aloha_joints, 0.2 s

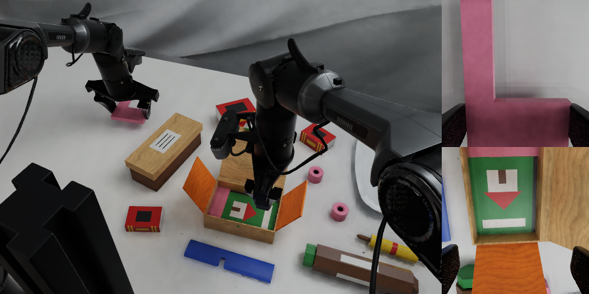R joints 42 116 -91 -4 68 -47, 311 -32 120, 8 -2 -100, 100 2 8, 91. L joints 11 129 -93 1 48 -2, 476 339 42, 20 3 -98, 11 -99 0, 79. Camera -100 -86 616, 66 23 -72, 32 -95 0
[0.199, 2.255, -1.625, 0.016, 0.846, -0.040, 0.79, 0.731, 2.027, -1.589, -0.067, 1.188, -0.823, 0.91]

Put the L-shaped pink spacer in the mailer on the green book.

[0.157, 2.080, -1.582, -0.001, 0.865, 0.032, 0.69, 0.604, 1.961, -1.547, -0.044, 1.086, -0.687, 0.91]
